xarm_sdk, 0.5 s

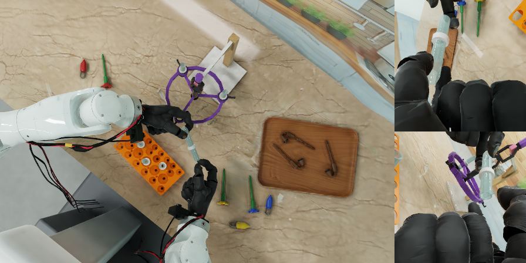R 381 -110 161, 66 67 34, -44 -3 90, 31, tips -31 -114 188, -12 -157 201, -24 -119 109, -11 -114 98, 0 -120 88. L 431 -36 186, -4 -100 -5, 44 3 -90, 13, tips -34 141 198, -28 155 190, -32 128 106, -16 126 95, -5 130 83. Camera 352 -123 1292, 9 6 -99, 61 -79 0
right.set_servo_cartesian([381.0, -109.7, 160.8, 69.1, 15.9, 129.5])
right.set_gripper_position(277)
right.move_thumb(-30.8, -114.1, 187.7)
right.move_index(-11.8, -157.4, 200.6)
right.move_middle(-24.1, -119.1, 108.5)
right.move_ring(-11.2, -113.6, 98.4)
right.move_little(0.0, -120.3, 88.3)
left.set_servo_cartesian([430.5, -35.6, 185.9, -93.1, 26.0, 176.5])
left.set_gripper_position(124)
left.move_thumb(-33.8, 140.8, 198.1)
left.move_index(-27.9, 154.6, 190.3)
left.move_middle(-32.1, 128.1, 105.6)
left.move_ring(-15.8, 126.0, 95.0)
left.move_little(-5.2, 130.3, 83.1)

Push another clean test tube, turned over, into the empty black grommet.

right.set_servo_cartesian([383.2, -105.9, 161.4, 69.2, 15.9, 129.5])
right.set_gripper_position(293)
right.move_thumb(-30.3, -114.3, 187.7)
right.move_index(-11.5, -156.7, 200.3)
left.set_servo_cartesian([432.2, -37.4, 185.9, -93.2, 26.1, 176.4])
left.set_gripper_position(0)
left.move_thumb(-33.9, 140.8, 198.1)
left.move_index(-28.0, 154.8, 190.4)
